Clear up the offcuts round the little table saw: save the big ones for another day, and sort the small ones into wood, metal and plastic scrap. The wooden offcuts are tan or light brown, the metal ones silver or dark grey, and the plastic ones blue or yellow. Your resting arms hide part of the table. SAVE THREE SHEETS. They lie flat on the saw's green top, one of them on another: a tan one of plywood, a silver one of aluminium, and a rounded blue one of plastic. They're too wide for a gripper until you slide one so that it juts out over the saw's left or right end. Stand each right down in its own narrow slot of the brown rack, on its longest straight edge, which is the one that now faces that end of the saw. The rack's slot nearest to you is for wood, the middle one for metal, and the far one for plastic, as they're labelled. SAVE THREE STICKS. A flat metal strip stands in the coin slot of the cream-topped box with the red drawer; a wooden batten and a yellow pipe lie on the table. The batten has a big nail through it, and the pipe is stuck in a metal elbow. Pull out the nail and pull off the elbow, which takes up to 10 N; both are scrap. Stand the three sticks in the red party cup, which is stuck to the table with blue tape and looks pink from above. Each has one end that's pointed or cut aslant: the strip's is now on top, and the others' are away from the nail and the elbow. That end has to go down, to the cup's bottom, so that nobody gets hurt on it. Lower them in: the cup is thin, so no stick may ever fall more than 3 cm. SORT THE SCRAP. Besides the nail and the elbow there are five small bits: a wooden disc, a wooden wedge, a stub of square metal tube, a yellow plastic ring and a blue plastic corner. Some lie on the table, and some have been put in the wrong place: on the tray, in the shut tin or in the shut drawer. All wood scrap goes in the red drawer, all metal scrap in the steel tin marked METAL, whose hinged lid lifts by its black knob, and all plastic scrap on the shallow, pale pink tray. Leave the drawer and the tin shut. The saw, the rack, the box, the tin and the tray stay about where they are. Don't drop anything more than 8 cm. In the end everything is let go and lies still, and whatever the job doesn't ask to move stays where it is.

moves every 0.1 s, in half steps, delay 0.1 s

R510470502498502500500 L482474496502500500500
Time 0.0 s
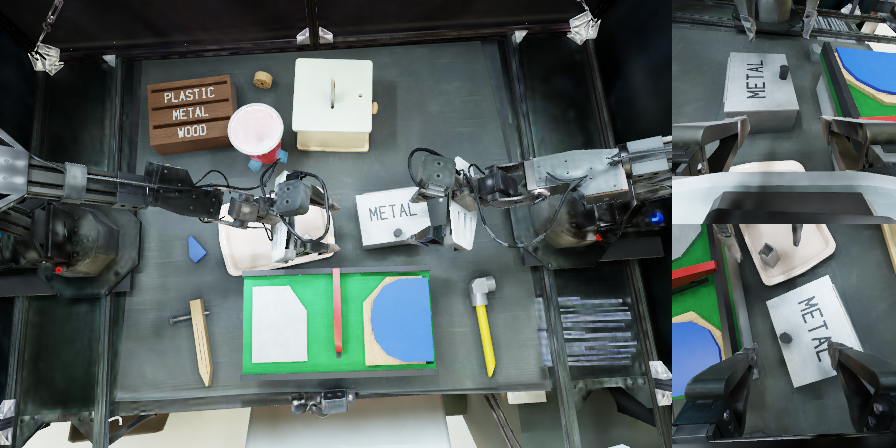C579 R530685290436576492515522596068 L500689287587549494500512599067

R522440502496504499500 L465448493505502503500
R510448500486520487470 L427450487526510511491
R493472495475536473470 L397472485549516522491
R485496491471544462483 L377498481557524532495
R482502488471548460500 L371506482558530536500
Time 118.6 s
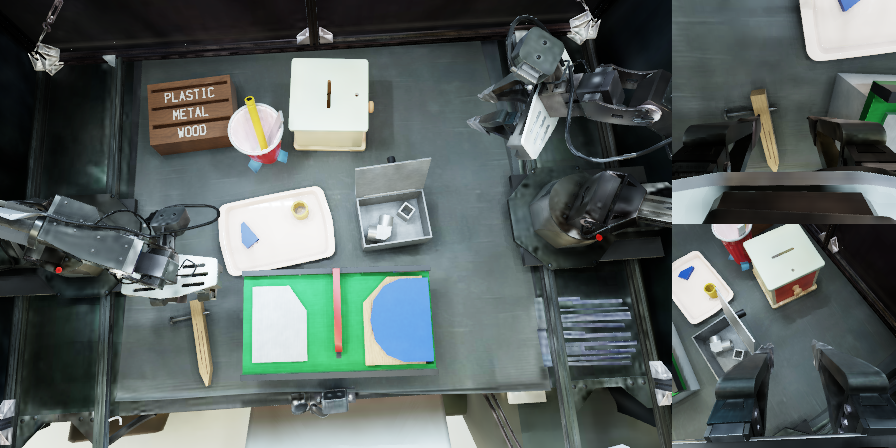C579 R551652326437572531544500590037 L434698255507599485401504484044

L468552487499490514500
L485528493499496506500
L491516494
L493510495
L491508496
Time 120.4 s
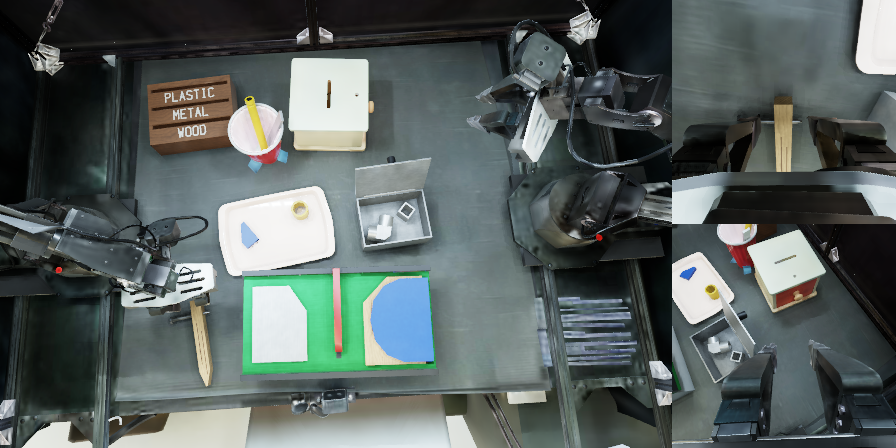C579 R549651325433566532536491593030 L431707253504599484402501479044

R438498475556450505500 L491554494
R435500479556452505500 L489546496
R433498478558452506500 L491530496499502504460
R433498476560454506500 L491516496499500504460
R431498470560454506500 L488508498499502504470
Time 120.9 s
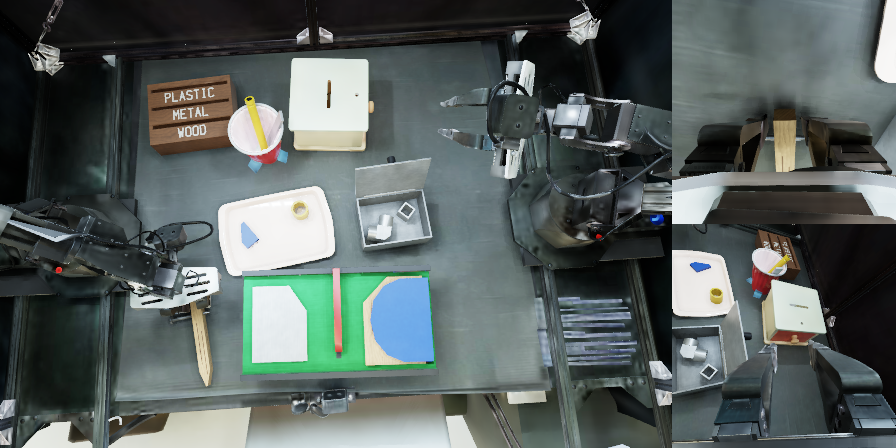C579 R534648320418548530503450587030 L431713253504599484402501479020

R431498466560454506500 L488508498501502504482
R426488471562456508500 L490508498501500504482
R425482477563458513500 L488510500501500504482
R424482474563456513500 L488508500
R422484472561456512500 L488508498
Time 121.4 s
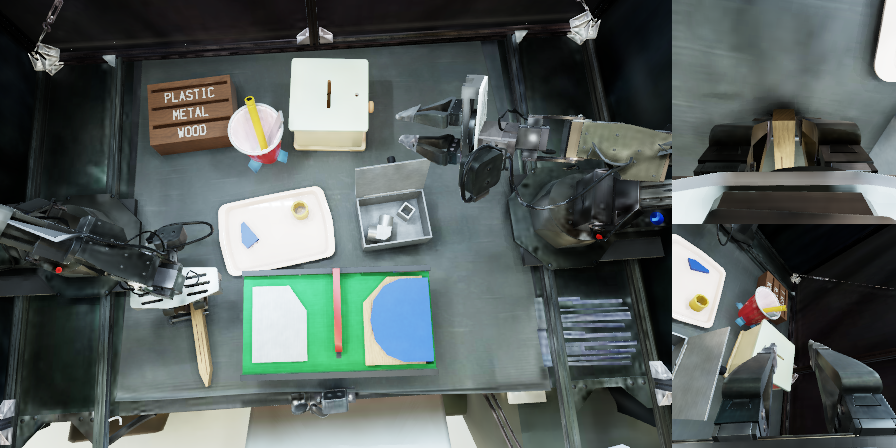C579 R519645315408532521484418554030 L431713252504599483402501479020

R422482472558456514500 L495478495500500502490
R422480472558456516500 L501448494498502500490
R429484476550460514500 L514422501498506487490
R437486477540464514500 L527412509497510475490
R454490485523478509500 L536416526501518455490
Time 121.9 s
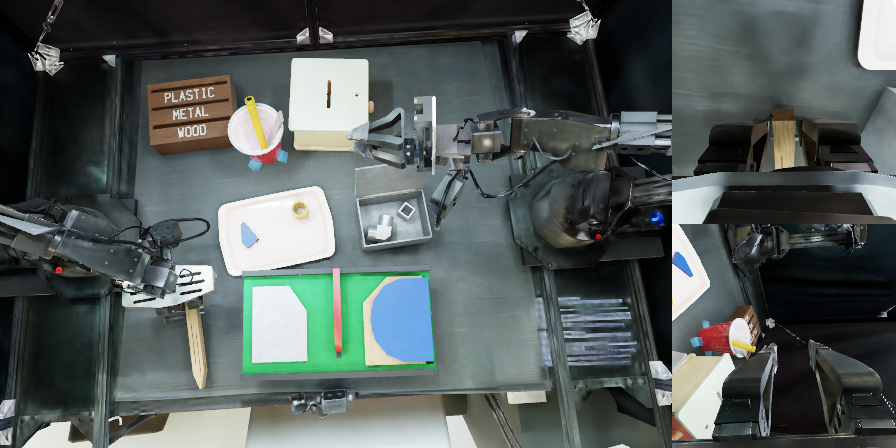C579 R502643309402519499481402506030 L431704253507598483402504482020

R468492487509488506500 L545426540504524440490
R483494493 L554430548510528431490
R495494495 L557430550517530428490
R501492494 L561426551526528430490
R501492494 L563424553532528431490
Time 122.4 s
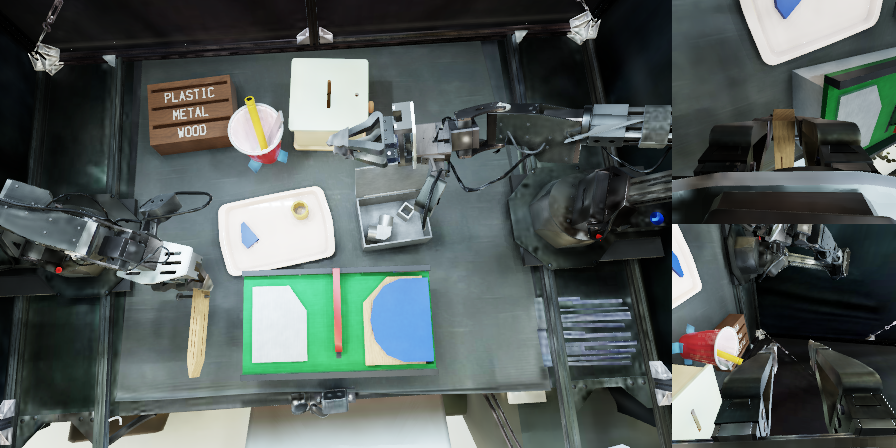C579 R496643308402517493483402497030 L444685263553583483417555507020

R501492496 L565418552540528435490
R501490494 L566418556545524438490
R501492494 L568414557551522441490
R501492494 L572410557557518442490
R501492494 L572408557560516447490
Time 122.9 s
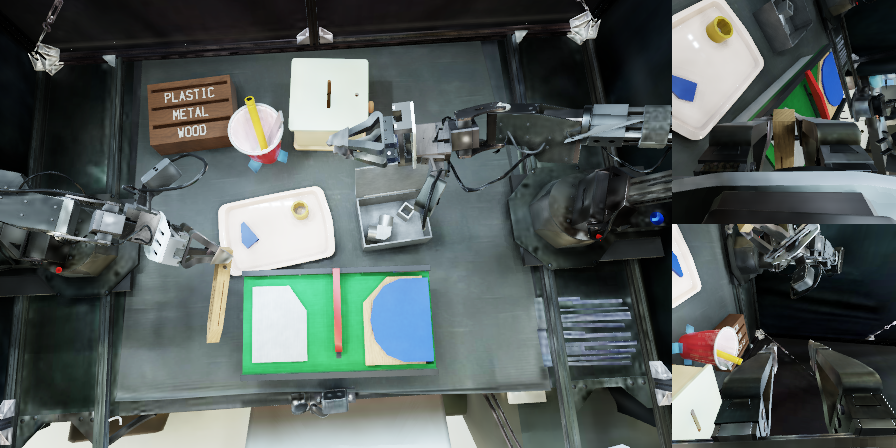C579 R496643308402517493483402497030 L458668275584554493455576547020

R501492496 L573402555566514448490
R501492496 L573402555569512453490
R501490496 L573400555571510453490
R503492496 L573404555572506457490
R503492496 L572404557573504460490
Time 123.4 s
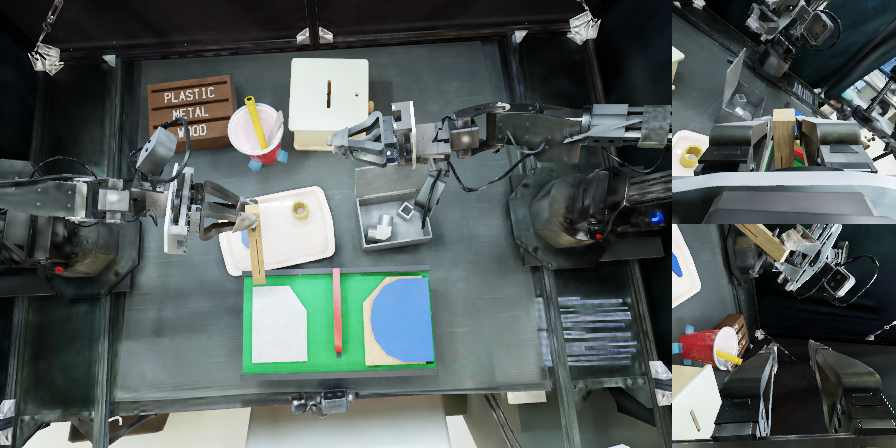C579 R496643308402517493483402497030 L472651285597525502484554583020

R503494495 L574432560574502466490
R501492494 L575454562575500472490
R501492494 L560476549559500479490
R501492494 L546488536544500486490
R503492496 L527490520522500490490
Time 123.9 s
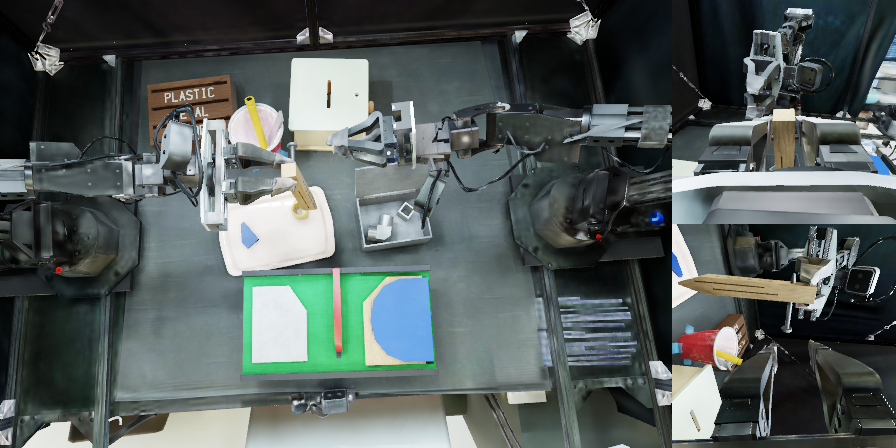C579 R496643308402517493483402497030 L486641298600503506494503600020

R503494495 L515490509509500494490
R503490495 L507488504
R503492496 L507488504
R501492494 L507486504
R501492494 L505488503
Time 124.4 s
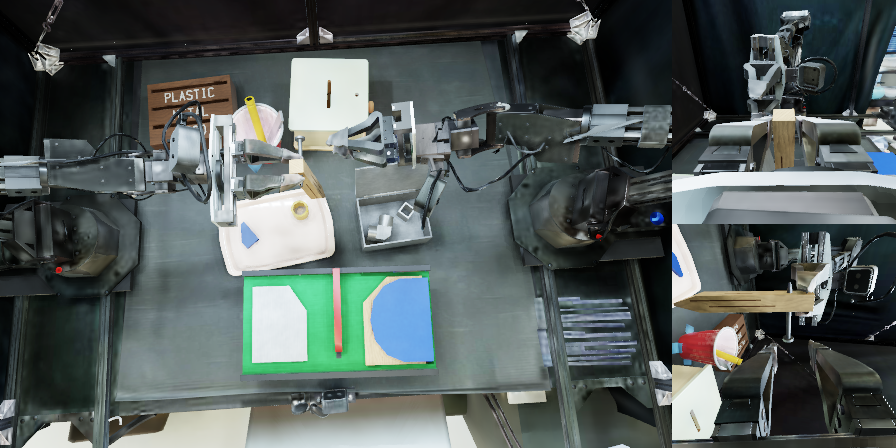C579 R496643308402517493483402497030 L488641298600501505495499600020

R501492494 L505490503
R501492494 L505488505
R503492496 L505488503
R501492494 L505490503
R503492495 L505490503
R501492494 L505486505
R501492494 L505490503
R503494496 L505490503
R503492496 L505488505
R503492496 L505488505
R485496495 L505488503
R469498494497502504500 L505488505
R455498493497502505500 L505488503
R447500489495502505500 L505488505
R453496489495502505500 L505486503
R461492490495502505500 L505488503
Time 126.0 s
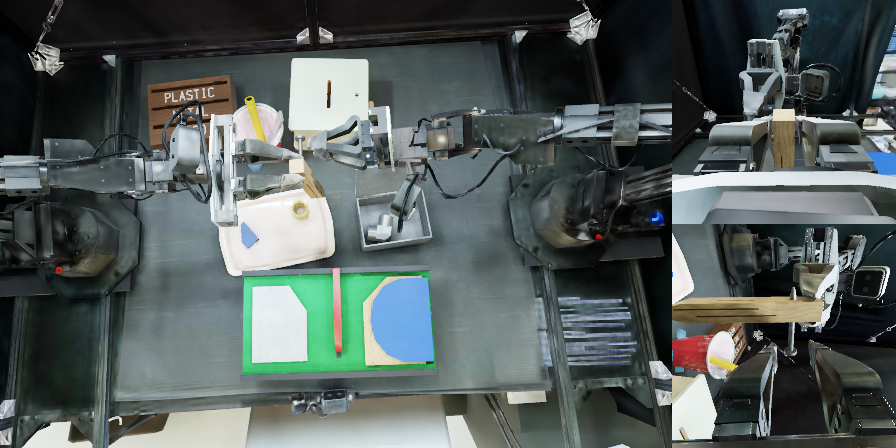C579 R486645307401516495484401497030 L488641298600501505495499600020

R479492492497500504470 L505488503
R493492495497500504470 L505488503
R499486496497500504484 L505488503
R501488496 L505488503
R501488496 L505488503
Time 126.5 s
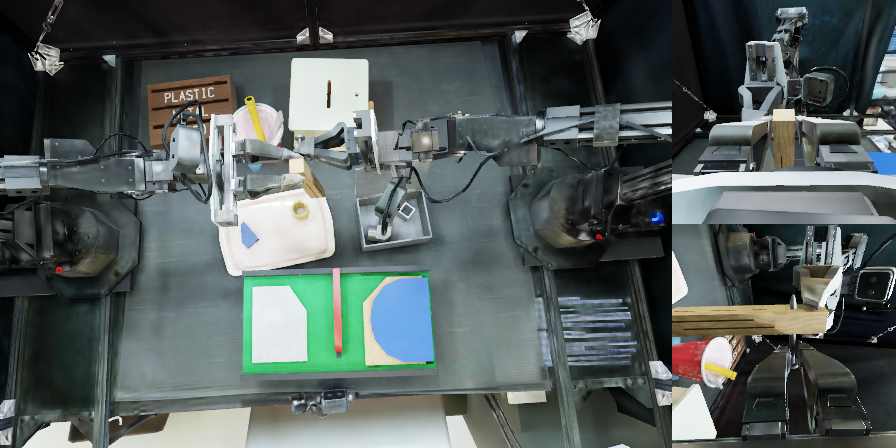C579 R484646307401516495485401497005 L488641299600501506494499600020

R501490496 L505490503
R503490515498504502496 L509490485499504496490
R503490535498510502496 L512492470499508496490
R505492556498514502496 L514492452499512496490
R506490571496518501496 L513490435499516496490
R508492571496518501496 L514488431499518496490
R510492571498518502496 L512490431499518496490
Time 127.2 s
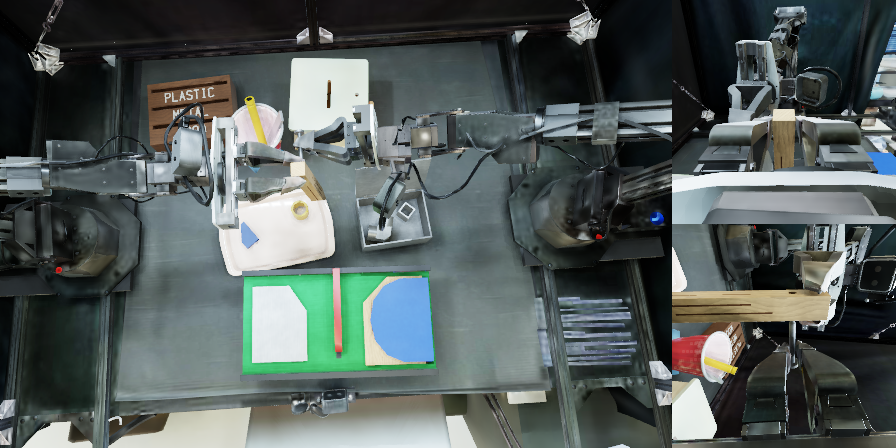C579 R484646314401517501483401498005 L488642293600501501499499600020

R509490547498512502496 L509488455499512496490
R506492532498508502496 L506490469497508495490
R505490527498508502496 L508490471496508497490
R505490526498508502496 L505488475497506495490
R505490517 L506490483
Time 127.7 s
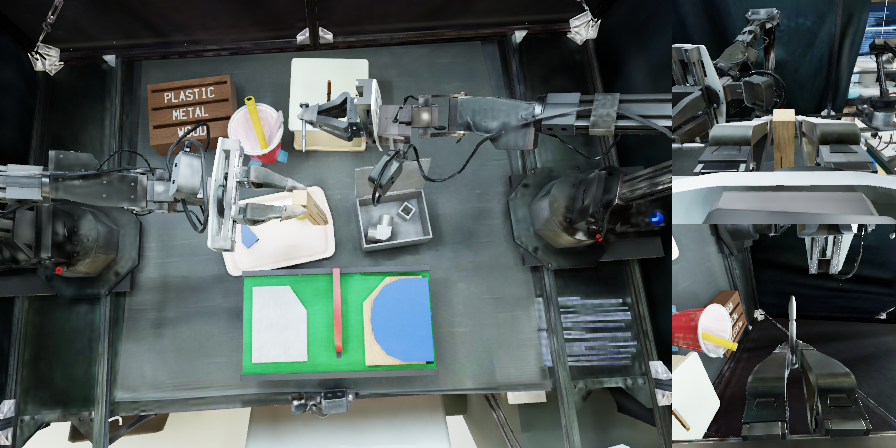C579 R485647322402517507483402500005 L489641286600501495505500600020

R505488515 L506494483498504498490
R506488520497504504496 L506494483
R506490522497506504496 L506494481500506498490
R506490520497506504496 L506492483
R506488511 L507490487
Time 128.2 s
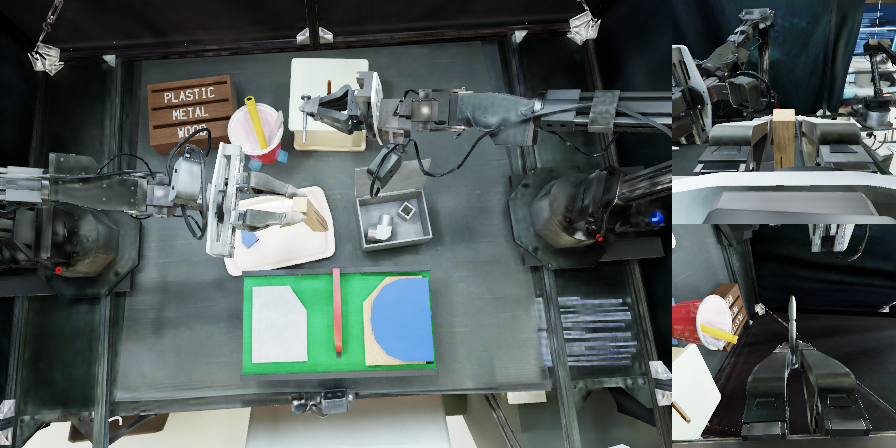C579 R485647324402518509482402501005 L489641284600501493507500600020

R505488507 L506492489
R504486503 L506490491
R504488503 L505490493
R505488505 L505492493
R504490503 L506492491
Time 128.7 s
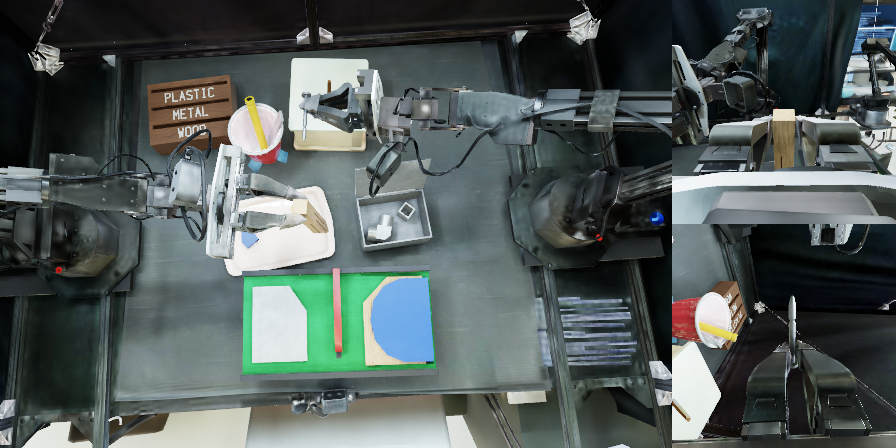C579 R485647325402517510483402501005 L489641284600501492508499600020

R504490503 L505492493
R504488503 L505492493
R505490505 L505490493
R504488503 L505492493
R504488501 L505488493
R505488503 L505492493
R504488503 L505490493
R504488503 L505492493
R505488503 L505490493
R505488503 L505492493
R505490505 L505492493
R505488505 L505492493
R504490503 L505492493
R504488503 L505490493
R504490501 L505492495
R504490501 L503494495
R504488503 L503494496
R504488501 L503494496
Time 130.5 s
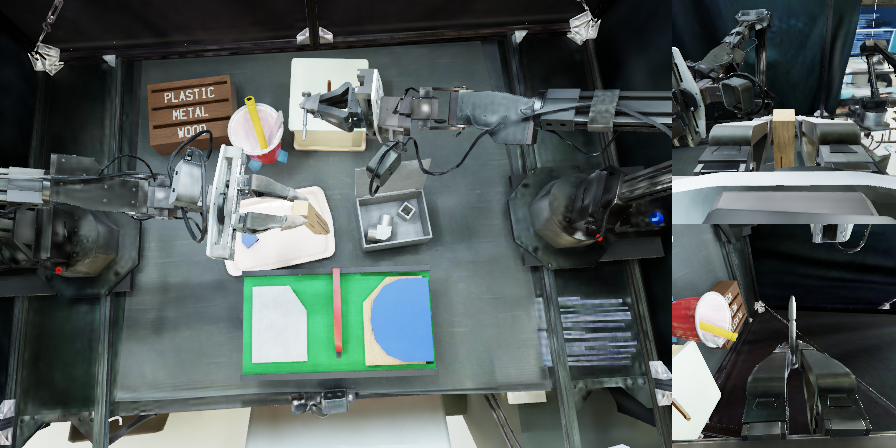C579 R485647325402517510483402501005 L489641283600500492508500600020

R504488501 L502494498
R504488501 L503496496
R504488501 L502496498
R504490501 L502496498
R504490501 L502496498
R504492501 L502496498
R504490501 L502496498
R504490501 L502496498
R504488501 L502496498
R504488501 L501498496
R504490499 L500496498
R504488499 L500496498
R504490501
R502488500
R504490499
R504488501
R521502488508500491496 L485498522502492500490
R537512471518498483496 L471502545504486503490
R569532453535496468496 L447496579509474506490
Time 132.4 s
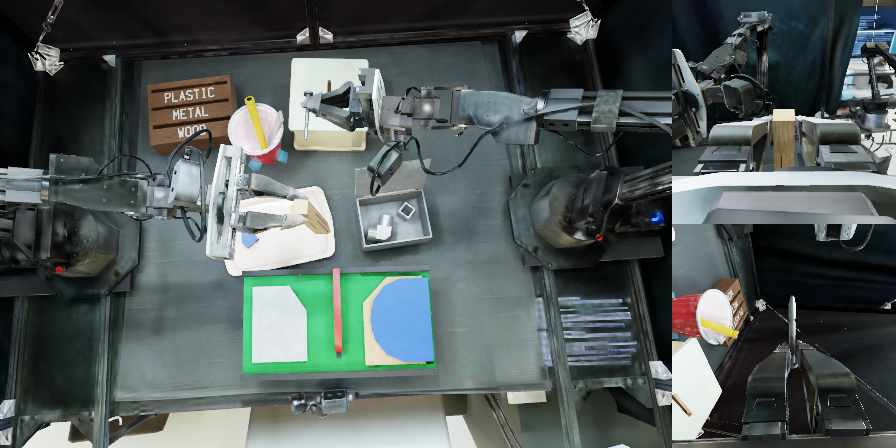C579 R488648325403521512478402497005 L488640285600500494506499600020

R588546436546492456496 L433494609515464507490
R596554429549486451496 L426490624516458509490
R595562433549484449496 L424494623514456511490
R596574440548478446496 L425490622512456511490
R595578442546476444496 L425486618510458510490
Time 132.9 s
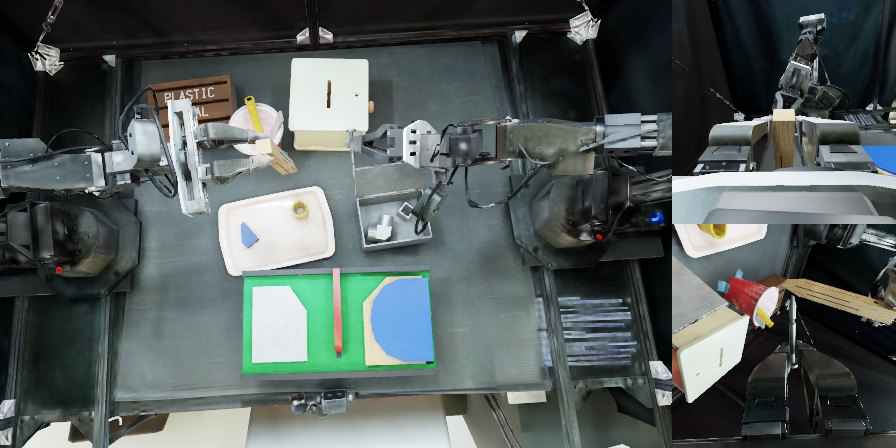C579 R505657313413546516452421462005 L475635306598503519481487597020

R590588447540474443496 L434488603506464509490
R586592450540470443496 L443492589504470509490
R581592453539468440496 L461494562503478507490
R580590457539466440496 L473494542503484505490
R568582465533468447496 L487498522502492502490
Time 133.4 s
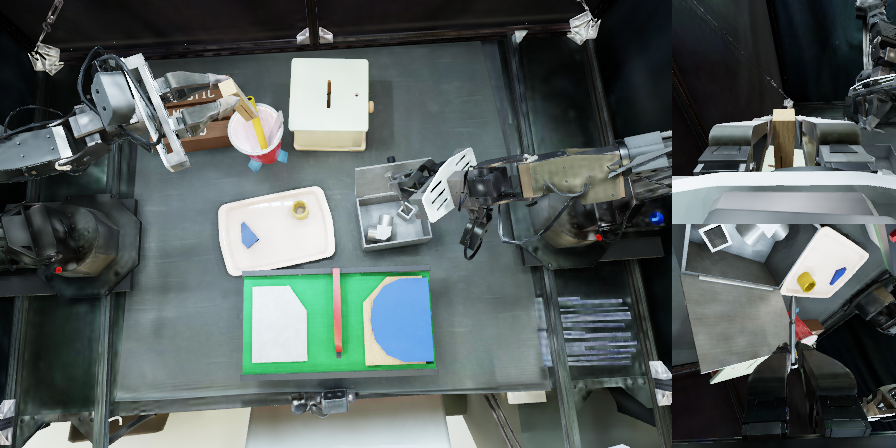C579 R522674302435574518438463431005 L464633325591507541461481590020

R558574473529472455496 L493498513
R537558487518484471496 L496498509
R520544500509492484496 L496498509
R509528506506496491496 L496500507
R509518506505498495496 L496498507
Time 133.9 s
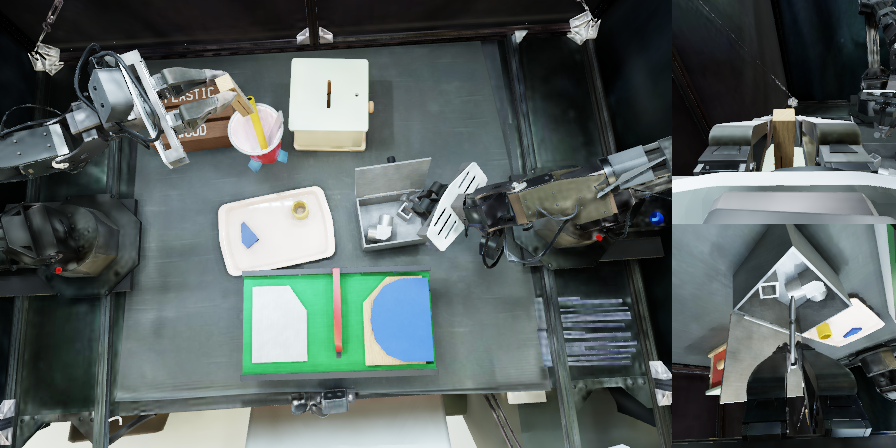C579 R530686297451584521443487419005 L463633326590507542460480589020

R507512505 L496500507
R509510506 L496500507
R507510504 L496500509
R509510504 L496500509
R509512504 L496498509
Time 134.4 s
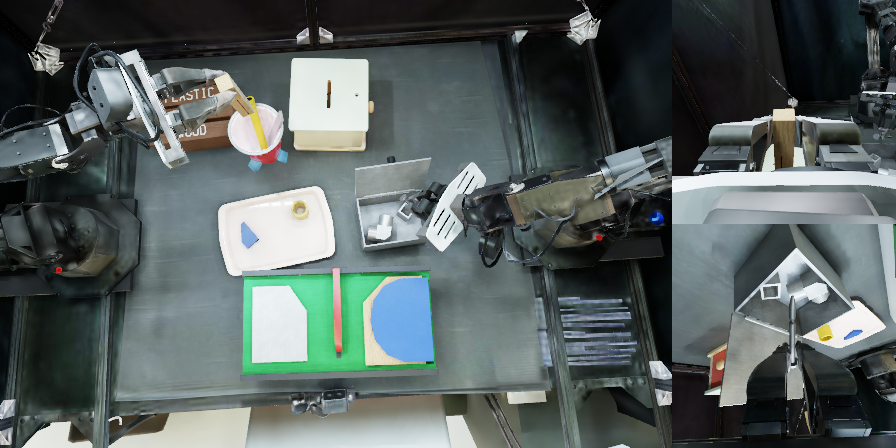C579 R530686298451584521444487418005 L463632326590507542460480589020

R507510504 L496500509
R507508504 L496498509
R509510504 L496500507
R509510504 L496500509
R509510504 L496500509
R507510504 L496500507
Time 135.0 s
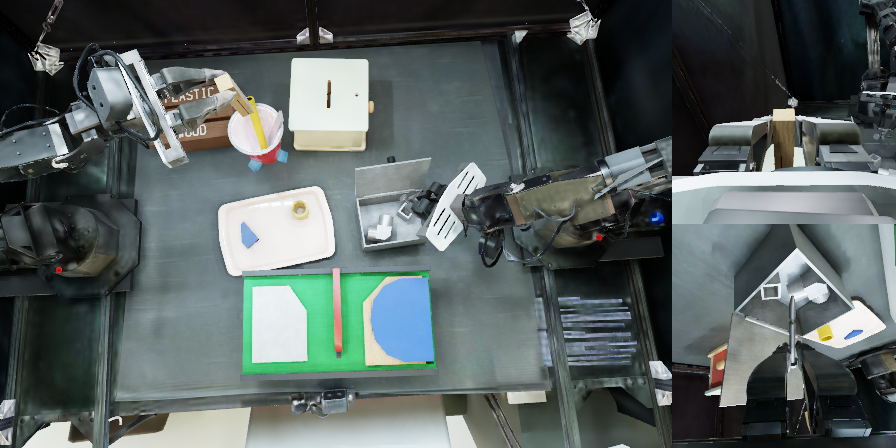C579 R530686298451584522443488418005 L463632326590507542460480589020

R505508503 L496498507
R505508503 L498504508
R505506503 L498500508
R506506501 L496502507
R506506501 L496502507
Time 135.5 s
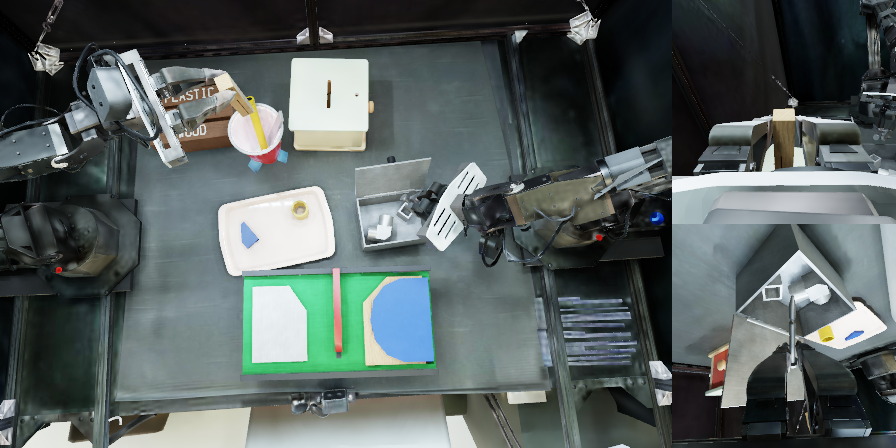C579 R530686298451584522443488418005 L463632326590507543459481589020

R505506503 L496500507
R505506503 L496502507
R505506503 L498500508
R506506501 L498502508
R505508503 L496502507
R506508501 L498500508
R507508504 L498500508
R505506503 L498502510
R506506501 L498500508
R497522505 L483516513498498500490
R486534509 L468530518495496497490
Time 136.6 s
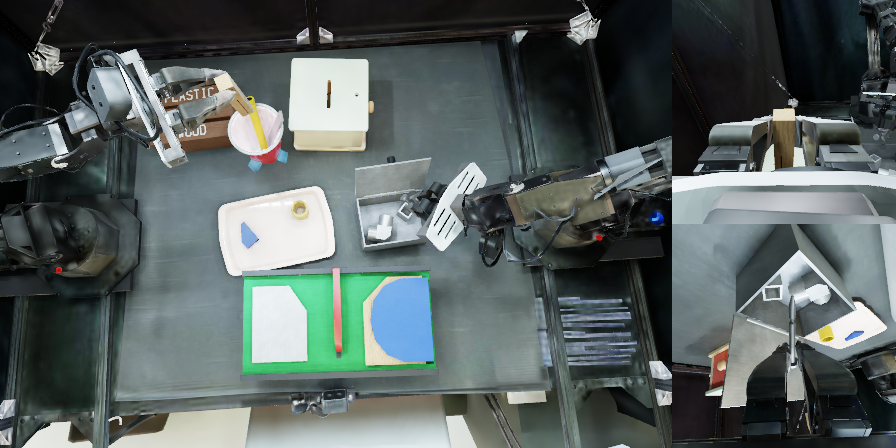C579 R530687298451584522444488418005 L463632326590507542459482590020

R484556511 L460548516495498497490
R487572516500502498496 L462560509494502499490
R491568513 L475576503
R494558509 L485588503500504502490
R498548508 L493586503
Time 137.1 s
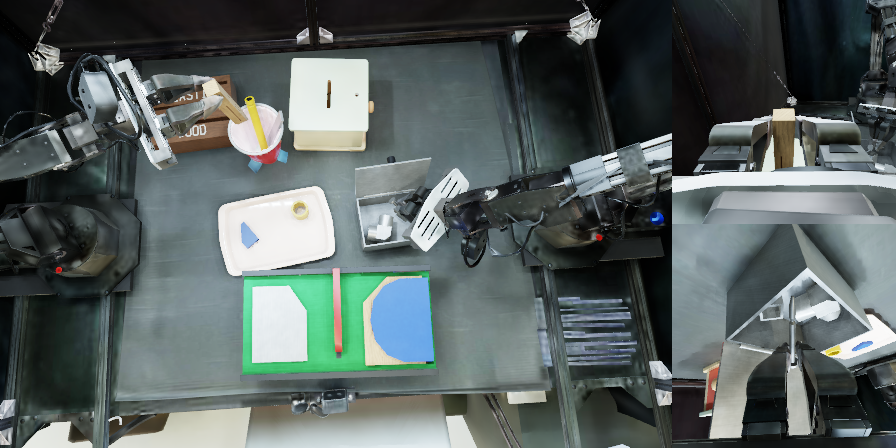C579 R526698299451584522442487419005 L457641327591504541460487591020

R501536506 L493588507
R503530507 L493594505496498501490
R503522507 L493584505
R507516505502498498515 L491584502495496503490
R507510505502500498515 L492584500497496505490
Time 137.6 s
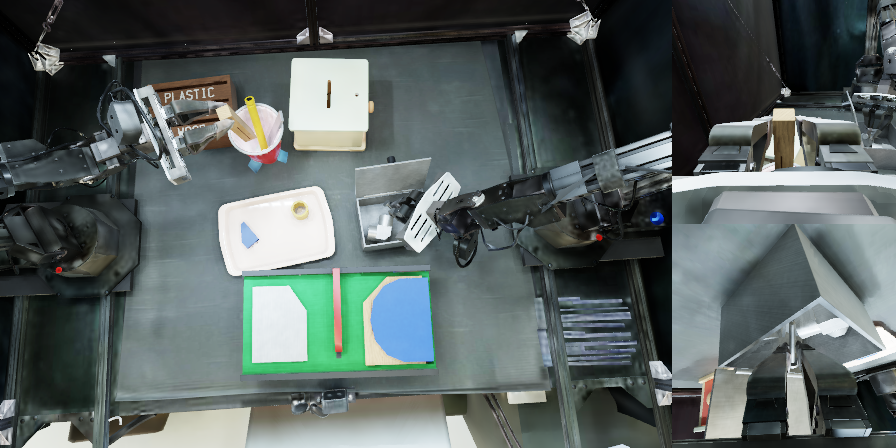C579 R525704300451584522443488419006 L457657327592504539461488592020

R509508504501500496511 L493580496497498505490
R509506506 L493556495
R507506504 L493546495499498504490
R505504505 L491544496
R505502505 L489548494
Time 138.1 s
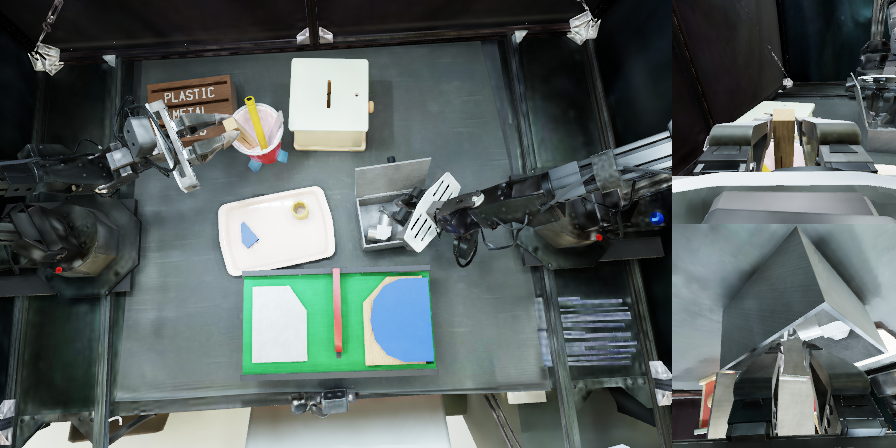C579 R525704300451585521443488419018 L456669327591505541460488591020

R505502503 L491540494499498506490
R505502505 L491534496
R503502505 L491530494
R504502503 L489530494
R505502505 L489532494
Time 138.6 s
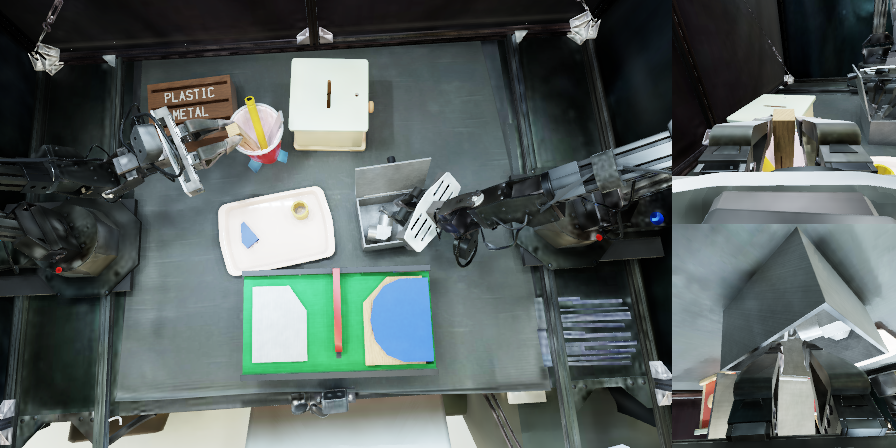C579 R525704300451585521443488419018 L456673327591505542459487590020

R505504505 L489534494
R505502505 L487534491497500505490
R505504505 L489528492497500505490
R505502505 L487524493497500505490
R505502505 L489522492497500505490
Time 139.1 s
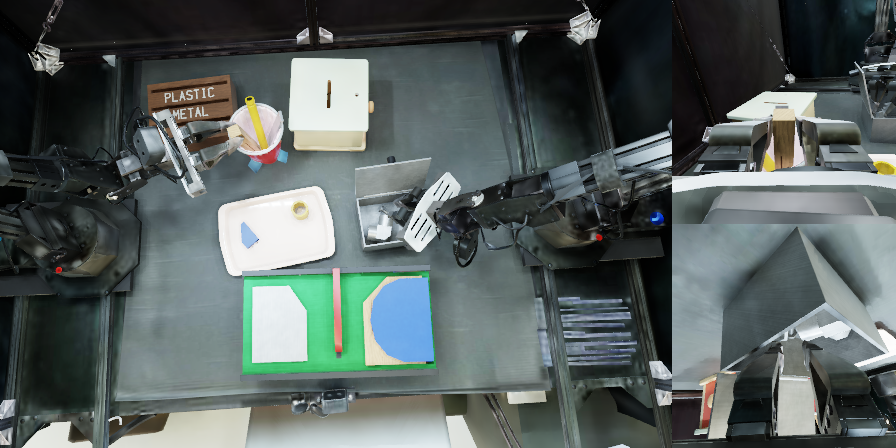C579 R525704300451585521443488419018 L456675328591504542459488590020

R504502503 L487522491496500507490
R505502503 L487520491498500508490
R505504505 L490520490496500507490
R503502505 L490520490497500505490
R504502503 L490520490497502505490
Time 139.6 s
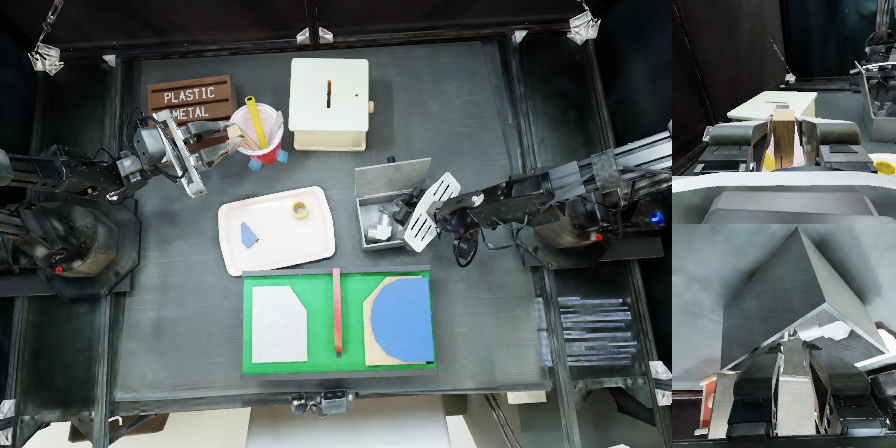C579 R525704300451585521443488419018 L456675328590504543458488590020

R505502503 L490520490499502506490
R505502505 L488520489498502508490
R503502505 L489518492497500505490
R503502505 L490518490497500505490
R505504505 L489518492497500505490
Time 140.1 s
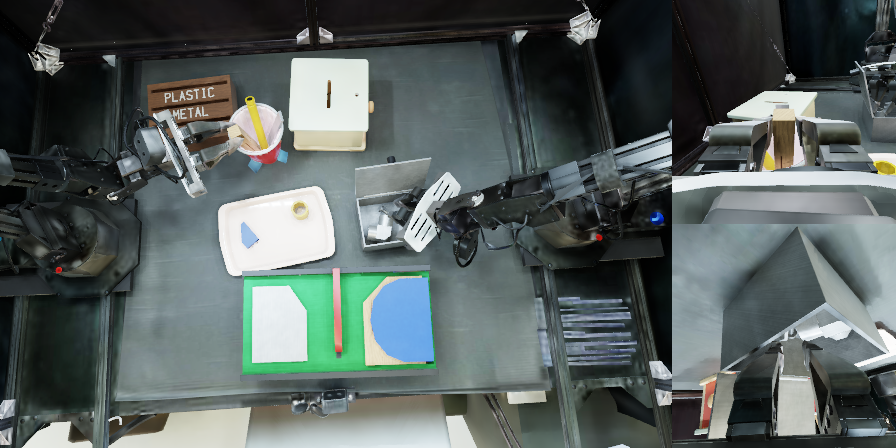C579 R525704300451585521443488419018 L456675328590504543458487590020

R504502503 L489520492496502507490
R503502505 L490518490499502506490
R504502503 L488520489496502507490
R502466498502498502500 L490520490496502507516
R498430491501498506500 L489518492497500505516
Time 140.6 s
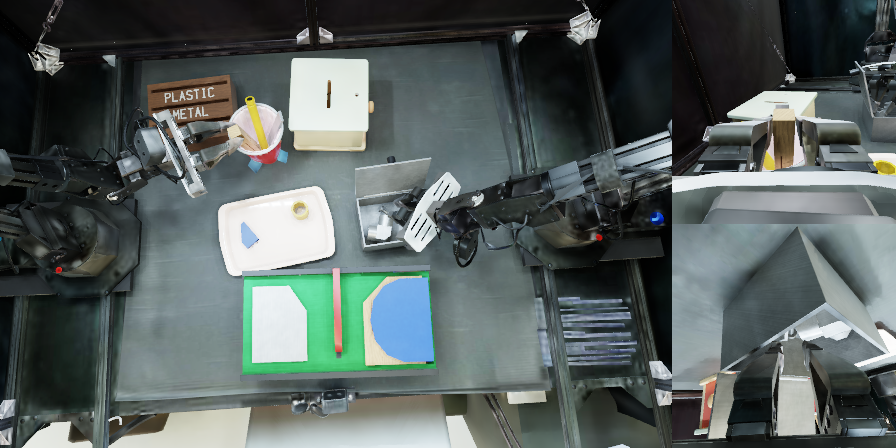C579 R525704300452585521443488418018 L456675327591505542459487590021

R504396491499502506500 L489516492497500505512
R512382490497504504500 L489516494
R510372510486524497519 L489514494
R503368527477542493519 L489514494
R497374546462556484511 L474490487
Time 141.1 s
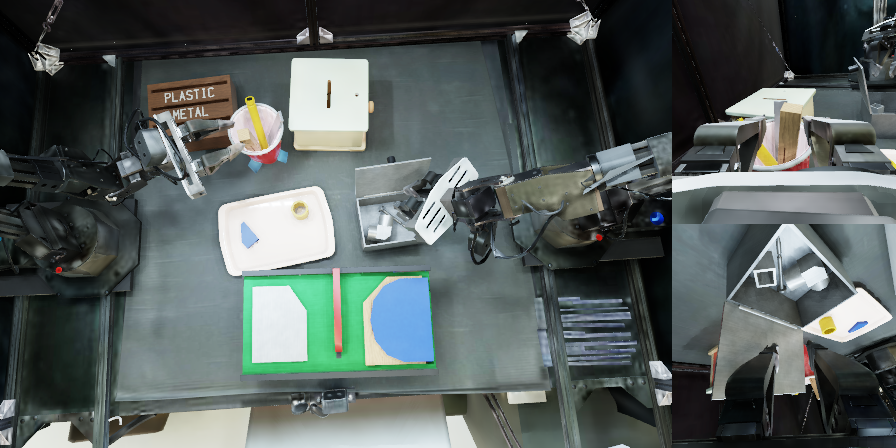C579 R526679301454586522434483427036 L456676327591506542459487590034

R491376555453560480500 L459470480495502503500
R491400555446554475500 L456460465500506508500
R488422551441548470500 L458462453507508516500
R489456545438536465500 L489484431518518532500
R490480541434528464500 L520504410523530546500
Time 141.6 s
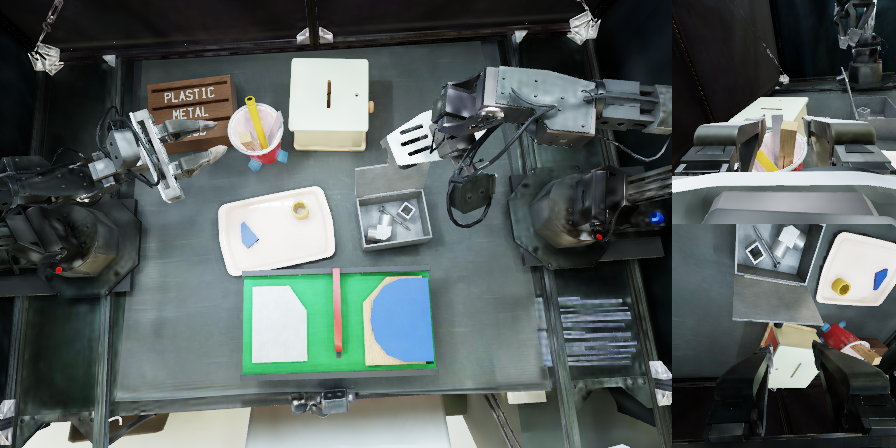C579 R524659313479598499408480468038 L450666319592511537465480592034

R489512535432518462500 L544518395528542555500
R490532531428512461500 L550520394529544559500
R491540527424506464500 L549526398528546563500
R491538527422504470500 L547528397528546565500
R493532525427500477500 L546530405528546565500
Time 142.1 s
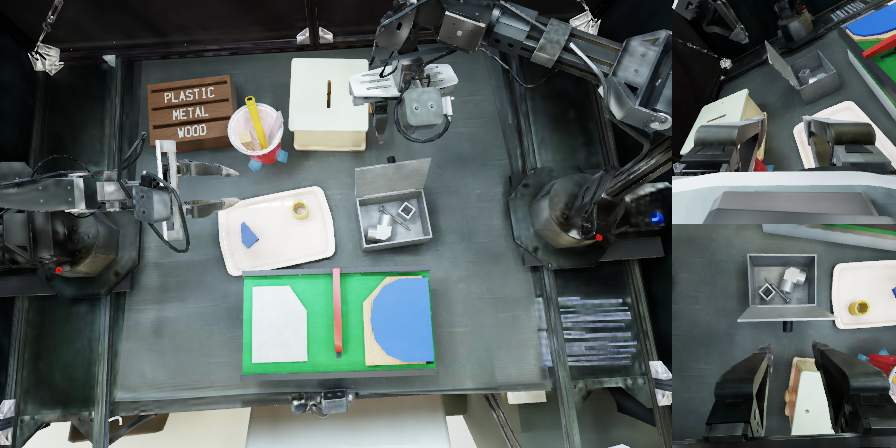C579 R522666320503588453401495484038 L460669298590542514507455589034

R494528521432498484500 L545526409526544564500
R500520500455498493500 L545524409522542564500
R506512483478498498500 L543522407522542564500
R504500478492496500500 L543518409524546562500
R504496482496496501500 L539520410524546562500
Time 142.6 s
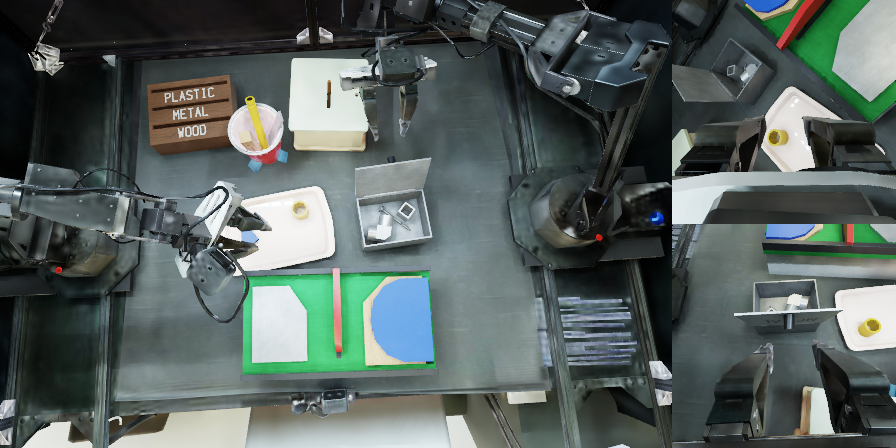C579 R521673323510566426401500486038 L471674276558581498564456563034

R502494488 L539520410522548562500
R502494490 L537516406520550561500
R502494488 L539516406516552560500
R504492491 L538514402514554560500
R504492493 L532514411510550553500
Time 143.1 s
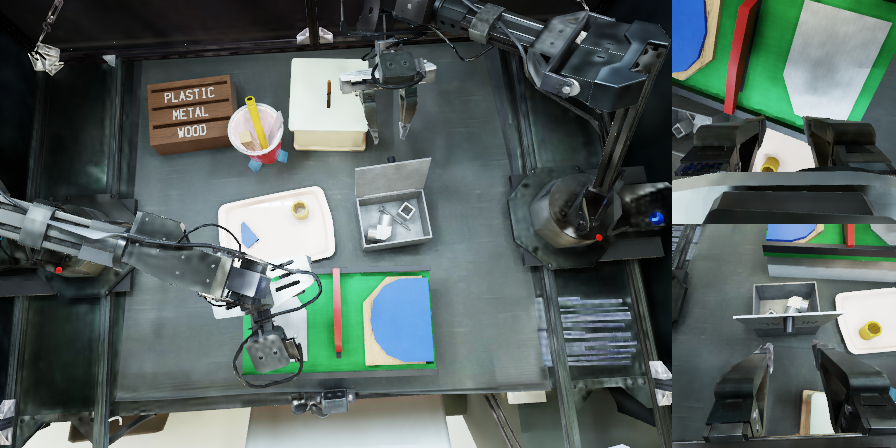C579 R521673322510565425401500486038 L481678255514599498596487524034

R501492494 L527514418507546546500
R501490494 L512520451504530529500
R501492494 L498522479503514517500
R503492496 L493510496501504506500
R503492496 L495500503
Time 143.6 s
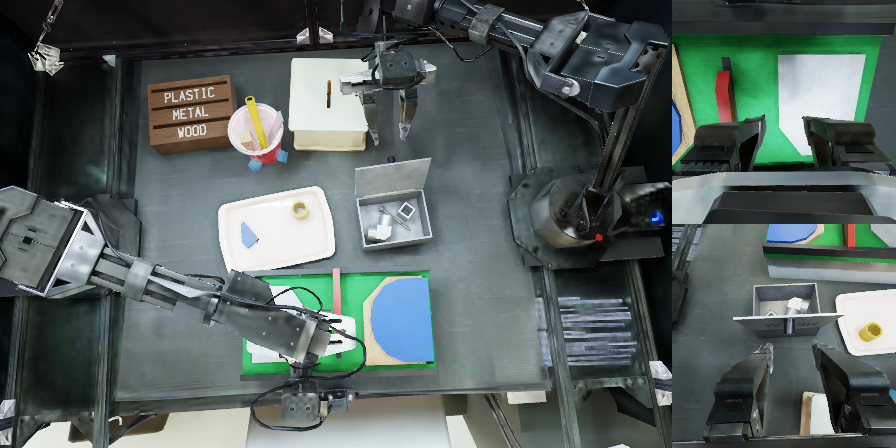C579 R521673322511565425401500486038 L485683245492600501600508504034

R501492496 L496492501
R503492496 L496492501
R503492496 L495492503
R501492494 L495492503
R503492495 L495492503
R503492496 L495492503
R501492494 L496492501
R501492494 L497492504
R501490494 L500492502
R501490496 L498492502
R503492496 L498494502
R503492496 L500492502
R501490496 L500492502
R503492496 L500492502
R501492496 L498494502
R501492494 L500494502
R505500487 L503506507
R507508477 L506520511498498500500
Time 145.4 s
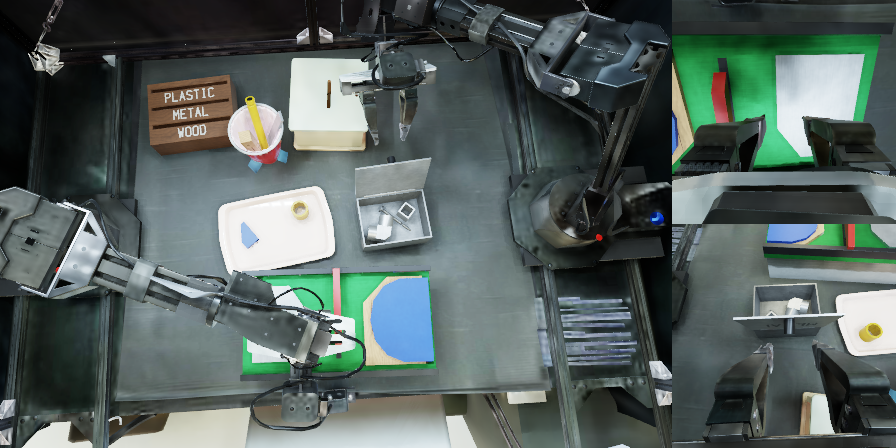C579 R521674321511565424401500486038 L484684245491600501600509503034

R506514469 L504530509
R505514464 L504536513
R505510464 L495534507
R506508473 L487530502502498500500
R504500482504498503472 L473524501
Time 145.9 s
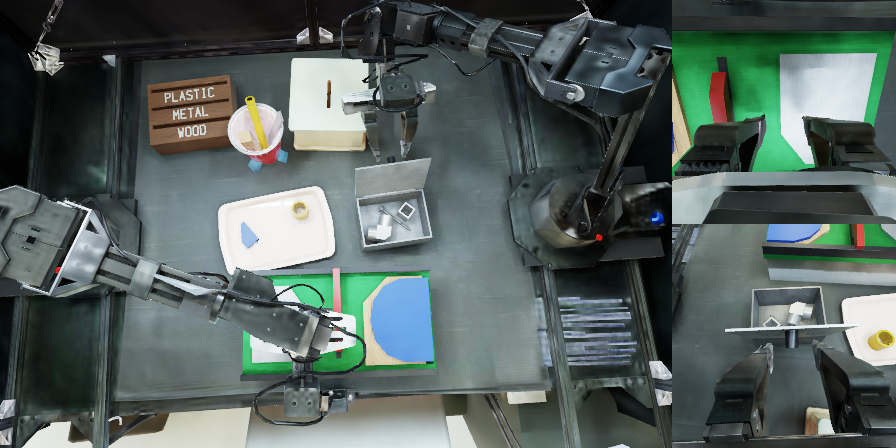C579 R522679315512564424401501485038 L485689245492600500600508503034

R502492490504498503472 L462512498
R501490494502498502484 L454500497
R503488496 L450500496
R503490496 L448502496
R503488496 L448502496
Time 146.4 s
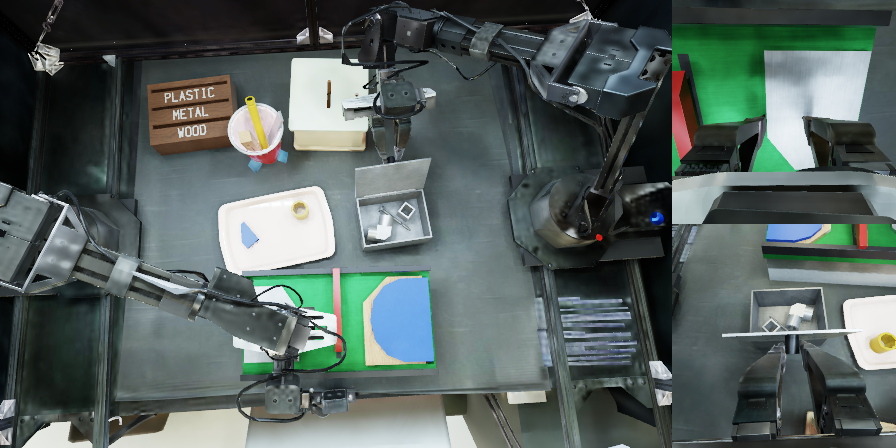C579 R522680314512565425401500485014 L477691246492600500600508504034

R503488496502500502505 L454504495
R500488498 L460502496
R503486486515498505500 L482478498
R505484476529500506500 L502454500498498500500
R507484463549500510500 L502422498485496483500
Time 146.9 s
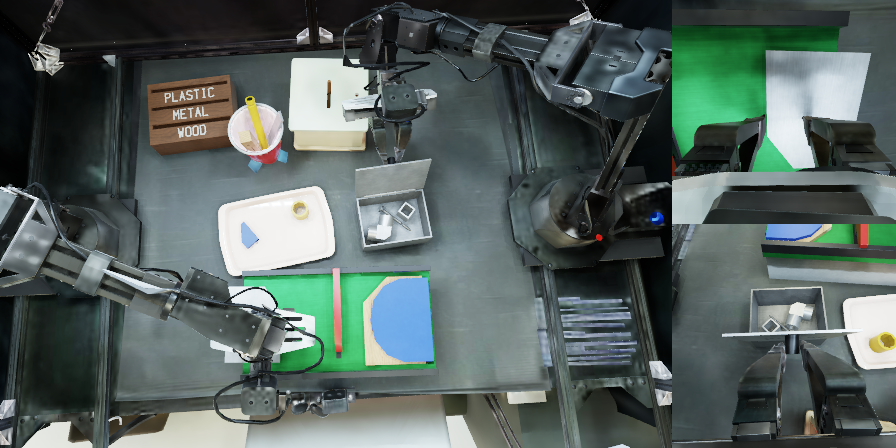C579 R523679313510571430401500485014 L470688245491600500600509503034

R509484457559500510500 L498402498475492464500
R508490451565500511500 L486432497461484451500
R508494451565498511500 L477476493451480449500
R508502451565498513500 L475504495449472447500
R508508449565498513500 L474510497452468445500
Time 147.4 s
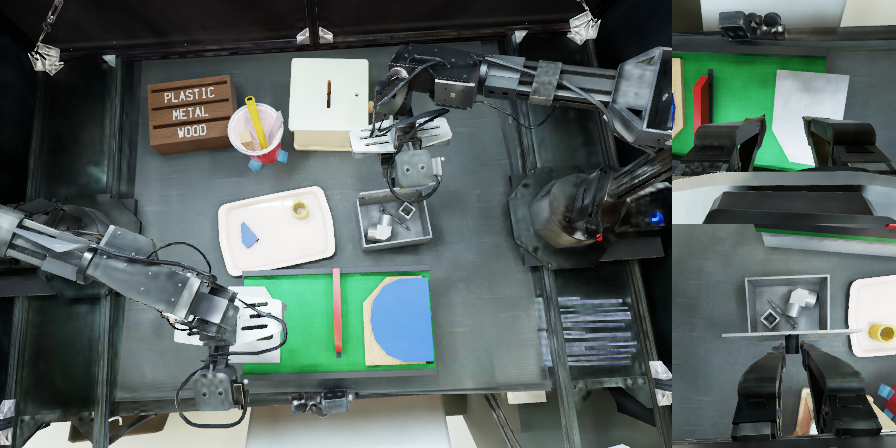C579 R524678303505595471401500486014 L467675242527592472596477516034

R509520447555498511500 L472516496458466447500
R507528444545498509500 L469518494460466447500
R508540449525498505500 L465520491467470449500
R509548453512498502500 L465522489473472452500
R508556459 L463522501482474456500
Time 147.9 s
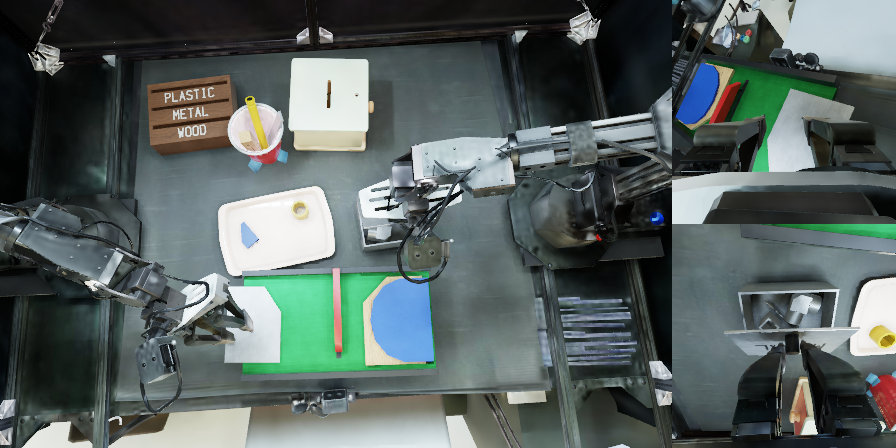C579 R526684292500600499401499485014 L462676241566564461575450544034

R507564463 L459526512490474459500
R506560473 L459534512500474461500
R506554483 L460542504511476464500
R504534491500502498520 L462538507526482462500
R503518495500502498520 L462532515535482460500
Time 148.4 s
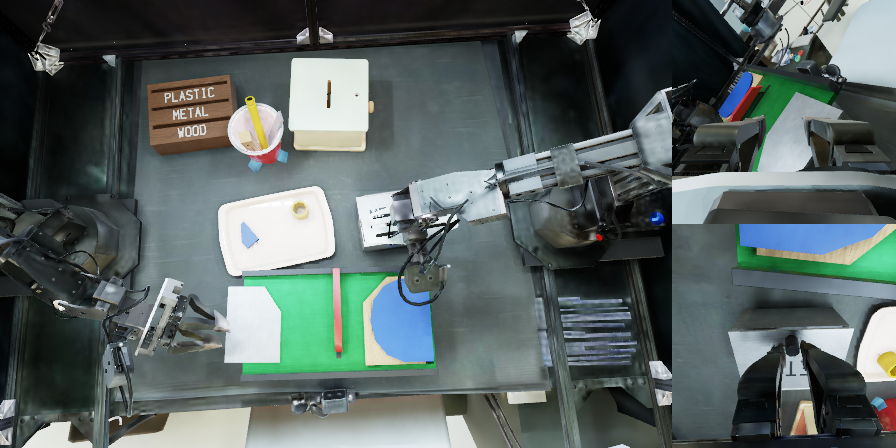C579 R527695286499600500401499484017 L454679240589535471546431556034

R502506498500502498513 L466526518548484455500
R502504498 L468522508558486453500
R502504500 L467528503569490453500
L463536501573496453500
L471548500564500468500
